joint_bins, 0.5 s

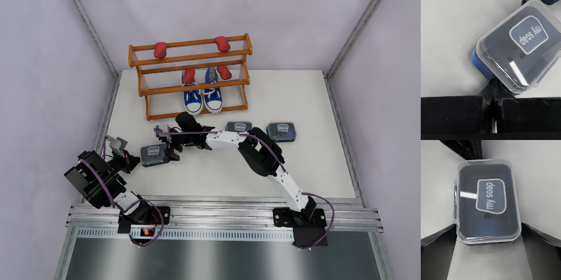R joints 55 137 99 6 -38 -23, 268 249 48, -13 90 -41, 99 16 2, 85. L joints 49 86 29 -26 66 65, 233 359 28, 72 -56 -41, -49 -83 28, 0. Camera -163 29 960, 47 2 -88, 2 -100 -1

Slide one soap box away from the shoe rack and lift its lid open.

141 104 91 160 162 88 188 140 126 126 116 127 143 0
